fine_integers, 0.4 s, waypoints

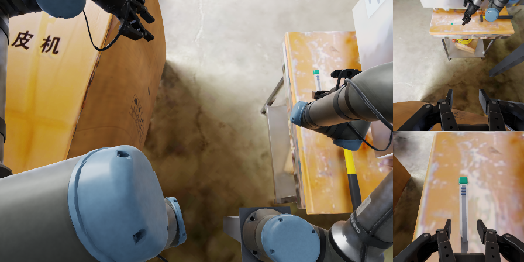R 505 -515 23, 50 0 -87, 0 -100 0, 52. L 536 107 382, 0 -50 -87, -100 0 0, 52. Camera 66 -5 970, 30 -1 -95, -2 -100 1
50545,-51468,2337,30323,33,8055,5163,53566,10667,38178,19256,-19256,5176,5173

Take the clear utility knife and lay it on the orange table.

49022,-51445,10342,30327,52,8069,5207,53567,10660,38168,19255,-19259,5200,5168
